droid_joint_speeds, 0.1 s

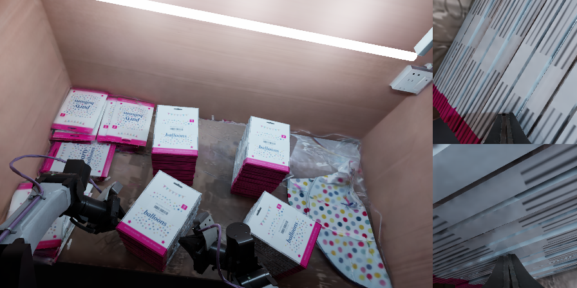R joints 25 58 15 7 -39 4, 195 -23 120, 30 84 -46, 75 -50 -42, 0. L joints 7 86 49 -59 47 -6, 227 133 117, 2 -74 -67, 26 -65 71, 0. Camera 9 -8 893, 55 -8 -83, 8 -98 15

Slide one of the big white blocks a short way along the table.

[0.12, 0.06, 0.00, 0.08, 0.03, 0.01, 1.00, 0.15, -0.17, -0.10, -0.11, -0.09, 0.03, 1.00]
